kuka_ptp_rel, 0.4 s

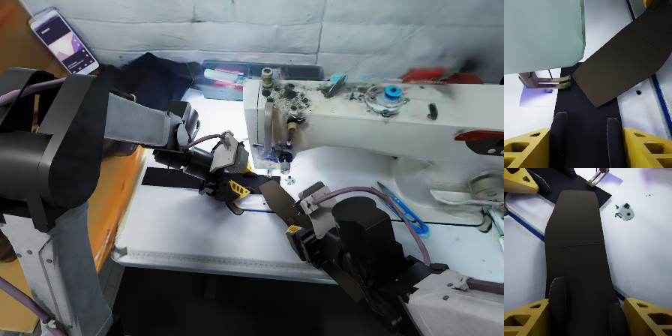R joints 34 84 14 28 -2 -3, 255 -56 27, 59 46 -66, 62 -79 1, 47. L joints -5 123 66 -28 58 85, 347 72 12, -3 -84 -54, -100 3 1, 46. Camera 47 5 567, 51 9 -85, 9 -99 -4

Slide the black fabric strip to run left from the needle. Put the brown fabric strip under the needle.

R: PTP_REL {A1 4.26, A2 3.91, A3 -0.11, A4 5.90, A5 6.29, A6 5.32}
R: GRIP(43.8)
L: PTP_REL {A1 0.03, A2 0.51, A3 0.89, A4 -0.04, A5 -0.03, A6 -0.33}
L: GRIP(42.5)
